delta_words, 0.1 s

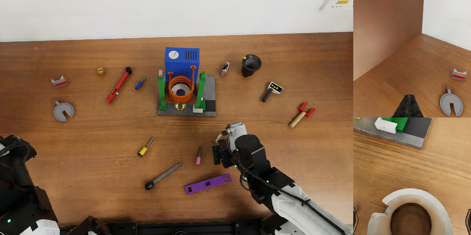R 170 719 207, -20 70 69, 96 0 28, 94. L -425 529 158, -64 30 71, 74 0 67, 2. Camera 787, 1 93 37, 100 -1 0

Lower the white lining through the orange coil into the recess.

R right 1 down 6 near 3 tipnear 1 L right 0 open 1
